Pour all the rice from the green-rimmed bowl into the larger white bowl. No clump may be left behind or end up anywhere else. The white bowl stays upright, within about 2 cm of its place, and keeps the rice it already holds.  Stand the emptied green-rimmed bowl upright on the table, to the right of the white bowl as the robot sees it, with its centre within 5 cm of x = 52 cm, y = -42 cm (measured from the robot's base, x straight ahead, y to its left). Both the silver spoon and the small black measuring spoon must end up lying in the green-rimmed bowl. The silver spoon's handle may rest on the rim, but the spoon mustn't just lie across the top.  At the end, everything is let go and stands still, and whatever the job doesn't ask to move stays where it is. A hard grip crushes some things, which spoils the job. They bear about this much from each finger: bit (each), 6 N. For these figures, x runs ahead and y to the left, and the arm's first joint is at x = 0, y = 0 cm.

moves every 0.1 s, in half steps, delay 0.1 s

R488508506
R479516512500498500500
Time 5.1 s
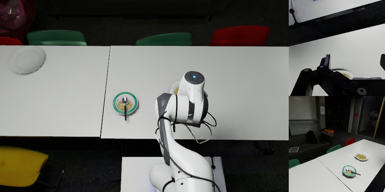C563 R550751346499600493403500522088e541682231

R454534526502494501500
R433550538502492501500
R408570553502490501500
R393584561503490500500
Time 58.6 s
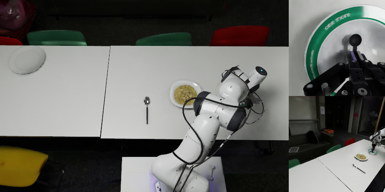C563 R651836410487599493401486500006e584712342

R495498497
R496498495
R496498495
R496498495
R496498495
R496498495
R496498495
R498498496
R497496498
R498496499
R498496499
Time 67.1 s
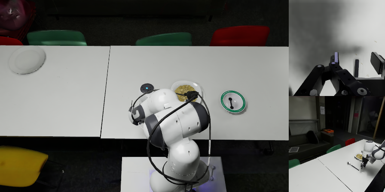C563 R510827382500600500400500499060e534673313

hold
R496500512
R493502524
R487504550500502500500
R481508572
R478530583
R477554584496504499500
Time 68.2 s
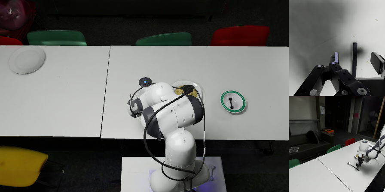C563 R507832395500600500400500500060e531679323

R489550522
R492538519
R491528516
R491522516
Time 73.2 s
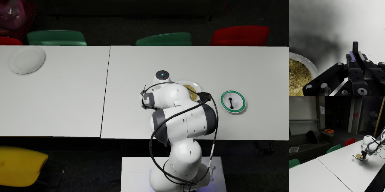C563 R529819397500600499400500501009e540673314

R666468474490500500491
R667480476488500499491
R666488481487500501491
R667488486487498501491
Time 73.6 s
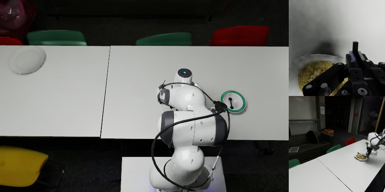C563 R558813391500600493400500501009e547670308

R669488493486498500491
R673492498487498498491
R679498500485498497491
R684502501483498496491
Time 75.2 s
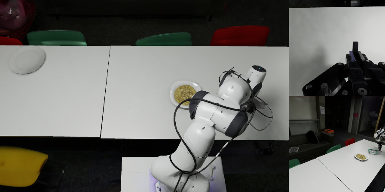C563 R647816380496595468400496502009e575690330

R533538512489498492491
R530526509491498491491
R527518507491498491491
R524512507493498490491
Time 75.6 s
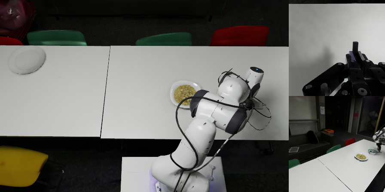C563 R648822381496594465400496501009e577695334

R524508507494498491491
R524506507494498491491
R524504507494500491491
R523504506494500491491
R523504506494500491491
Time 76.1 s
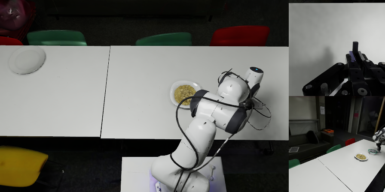C563 R648822381496594465400496501009e577696335

R519506504494500491491
R513504502495502494491
R506502502
hold
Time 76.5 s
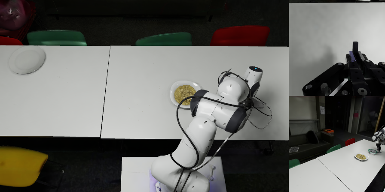C563 R651823382499593463400499500009e578698336

hold
hold
hold
hold
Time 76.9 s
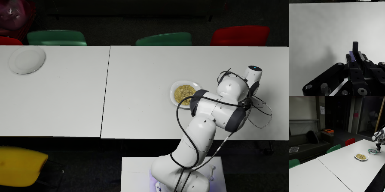C563 R651823382500593462400500501009e578699337

hold
hold
R498500499502500501523
R498500499502500501523
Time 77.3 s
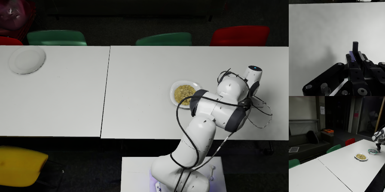C563 R651823382500592462400500501009e577699337

R498500499502500501522
R498500499502500501514
R498500499502498501505
hold
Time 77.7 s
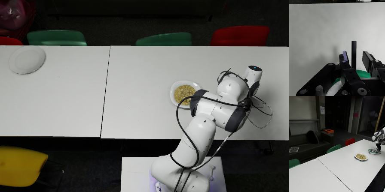C563 R651823382500592462400500501032e577699337

hold
hold
hold
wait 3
R498486506
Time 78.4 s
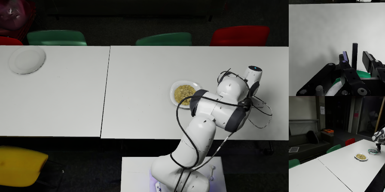C563 R651823382500592462400500501032e577698337

R499474512
R499448522503500500500
R497428528504500501500
R497398532519500501540
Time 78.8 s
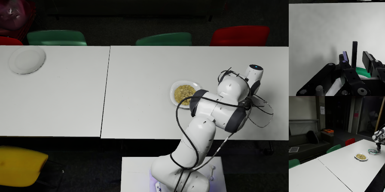C563 R652819383500593464400500500032e577696335

R494378535533500502540
R492378529542502503540
R489386519549502503540
R486414510544502504535
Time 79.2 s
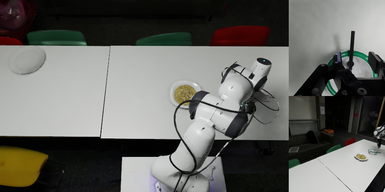C563 R653802389501598478400501500056e574688328

R484438506537500504527
R484462506528500503519
R485478507520500502510
R487492508513500502500
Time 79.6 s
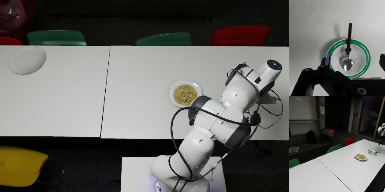C563 R653791389501600495400501500087e571680318

R491500509508500503500
R494502508
R497504510
R499504509
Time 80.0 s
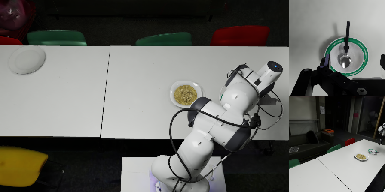C563 R651790389500600498400500500088e570678315

R500502510
R501502508
R501502506
R502502504
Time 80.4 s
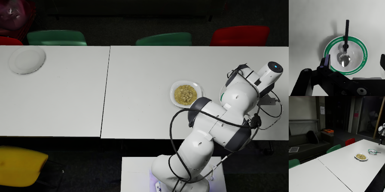C563 R651790390500600500400500500088e570678315

hold
hold
hold
hold
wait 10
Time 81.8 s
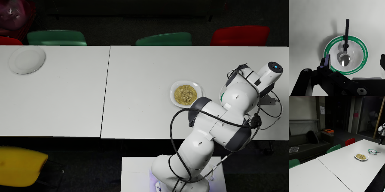C563 R651791390500600500400500500088e570678316

hold
hold
hold
hold
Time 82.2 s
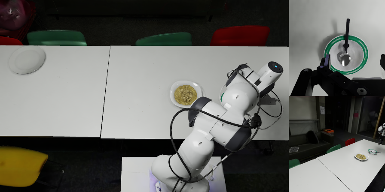C563 R651791391500600500400500500088e570678316

hold
hold
hold
hold
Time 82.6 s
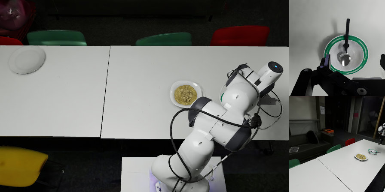C563 R651791391500600500400500500088e570678316

hold
hold
hold
hold
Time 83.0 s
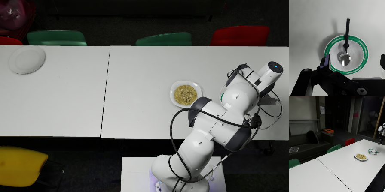C563 R651791391500600500400500500088e570678316

done
